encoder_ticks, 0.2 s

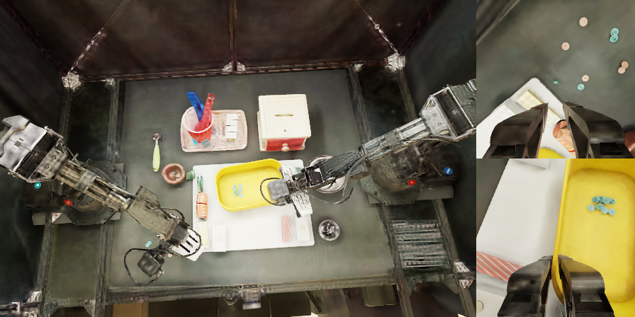R joints 10 -1 46 7 10 -11, -76 -91 51, -12 54 -83, 97 26 2, 5. L joints -31 4 25 0 61 101, -166 173 71, 1 2 -100, 66 75 2, 17. Camera -289 27 976, 36 -2 -93, -6 -100 -1
2162,2033,2575,2123,2167,1926,5,1698,2092,2337,2046,2743,3192,17

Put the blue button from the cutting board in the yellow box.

2162,2033,2575,2123,2167,1926,0,1683,2105,2365,2046,2702,3188,17
